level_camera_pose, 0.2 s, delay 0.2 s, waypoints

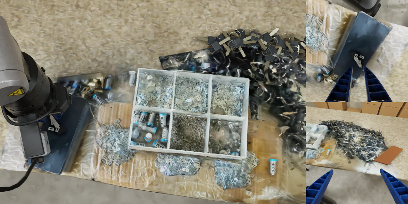R 476 688 -68, -4 59 81, 100 -3 7, 102. L -177 821 193, 8 99 -7, -97 6 -21, 24. Camera 875, 5 96 27, 100 -5 0
R619672233496559581600497507102 L456705298508599493403506479024

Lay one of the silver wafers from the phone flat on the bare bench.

L456707297508599493403506479012
